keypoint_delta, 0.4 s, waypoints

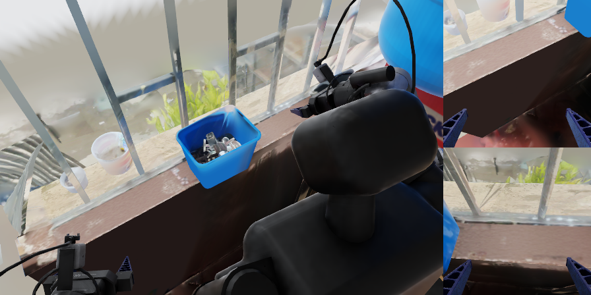R 259 675 724, -51 61 60, 78 3 63, 97. L -264 692 234, -3 59 81, 100 -2 5, 103. Camera 884, 0 78 63, 100 0 0

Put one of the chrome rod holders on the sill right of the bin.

R380476454565540511488536443
